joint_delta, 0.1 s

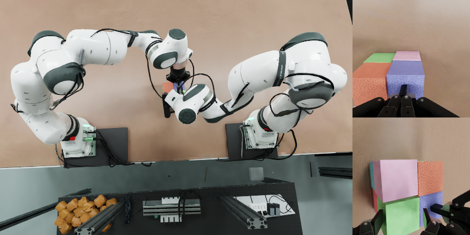R joints 46 6 36 -142 -58 140 35, 142 -66 122, 50 5 -86, 86 8 50, 67. L joints -51 29 -17 -105 -6 128 -69, 213 -62 128, -23 -3 -97, 12 -99 0, 0. Camera -200 -25 1242, 20 -1 -98, -5 -100 0

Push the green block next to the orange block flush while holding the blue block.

R498507497503493504495500 L500500500500500500500501
